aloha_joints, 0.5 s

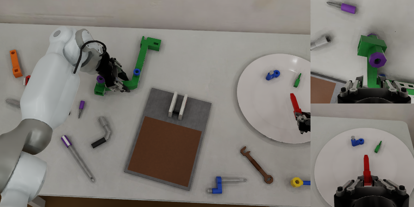R joints -19 21 -43 85 83 -20 8, 585 -396 65, 64 12 -76, 18 -98 -1, 18. L joints 7 -77 1 -31 -150 -6 -74, 653 132 38, 8 -43 -90, 98 19 0, 38. Camera 113 -1 1092, 42 3 -91, 8 -100 0
[0.119, -1.346, 0.014, -0.534, -2.619, -0.111, -1.287, 0.42, -0.326, 0.359, -0.743, 1.489, 1.442, -0.353, 0.144, 0.20]

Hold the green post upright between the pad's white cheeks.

[0.120, -1.349, 0.014, -0.527, -2.617, -0.108, -1.284, 0.00, -0.326, 0.359, -0.743, 1.489, 1.442, -0.353, 0.144, 0.00]
